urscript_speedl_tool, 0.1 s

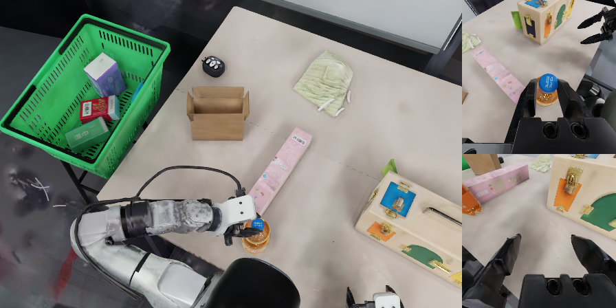R 299 985 157, -3 49 87, 100 -3 6, 79. L 56 902 283, 79 60 10, 12 0 -99, 27. Camera 1060, 0 89 45, 100 0 0

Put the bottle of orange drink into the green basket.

speedl(in_tool([0.000, 0.000, 0.000, 0.00, 0.00, 0.00]), a=5) # right
rq_move(0) # right
speedl(in_tool([0.036, -0.043, -0.038, 0.11, 0.04, -0.06]), a=5) # left
rq_move(255) # left
